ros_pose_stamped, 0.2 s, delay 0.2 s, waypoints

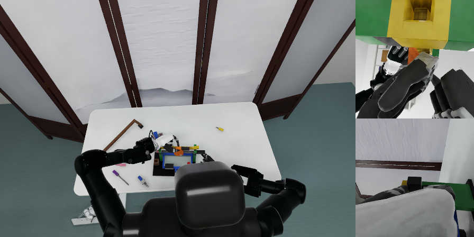R 404 -106 110, 89 44 15, 14 7 -99, 22, tips -18 141 185, -14 179 189, -25 143 149, -46 148 144, -68 151 138. L 411 22 159, -25 -83 -50, 97 -23 -11, 15, tips 44 121 189, 45 178 194, 49 130 148, 69 134 140, 89 138 129. Camera -104 41 1182, 57 -2 -82, -4 -100 -1
right_pose: {position: {x: 0.4042, y: -0.1055, z: 0.1099}, orientation: {x: -0.553, y: 0.343, z: -0.402, w: 0.644}}
right_gripper: {position: 0.0220}
right_thumb: {thumb_x: -0.0180, thumb_y: 0.1407, thumb_z: 0.1850}
right_index: {index_x: -0.0135, index_y: 0.1793, index_z: 0.1885}
right_middle: {middle_x: -0.0250, middle_y: 0.1427, middle_z: 0.1491}
right_ring: {ring_x: -0.0464, ring_y: 0.1477, ring_z: 0.1436}
right_little: {little_x: -0.0677, little_y: 0.1506, little_z: 0.1381}
left_pose: {position: {x: 0.4111, y: 0.0224, z: 0.1587}, orientation: {x: 0.662, y: 0.558, z: -0.420, w: 0.272}}
left_gripper: {position: 0.0150}
left_thumb: {thumb_x: 0.0445, thumb_y: 0.1209, thumb_z: 0.1888}
left_index: {index_x: 0.0455, index_y: 0.1782, index_z: 0.1944}
left_middle: {middle_x: 0.0493, middle_y: 0.1302, middle_z: 0.1485}
left_ring: {ring_x: 0.0693, ring_y: 0.1343, ring_z: 0.1401}
left_little: {little_x: 0.0894, little_y: 0.1379, little_z: 0.1294}

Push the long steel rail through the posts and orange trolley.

right_pose: {position: {x: 0.4050, y: -0.1033, z: 0.1097}, orientation: {x: -0.555, y: 0.346, z: -0.401, w: 0.642}}
right_gripper: {position: 0.0000}
right_thumb: {thumb_x: -0.0180, thumb_y: 0.1402, thumb_z: 0.1852}
right_index: {index_x: -0.0135, index_y: 0.1792, index_z: 0.1885}
left_pose: {position: {x: 0.4115, y: 0.0232, z: 0.1591}, orientation: {x: 0.662, y: 0.554, z: -0.422, w: 0.276}}
left_gripper: {position: 0.0258}
left_thumb: {thumb_x: 0.0445, thumb_y: 0.1212, thumb_z: 0.1887}
left_index: {index_x: 0.0454, index_y: 0.1788, index_z: 0.1944}
left_middle: {middle_x: 0.0493, middle_y: 0.1302, middle_z: 0.1484}
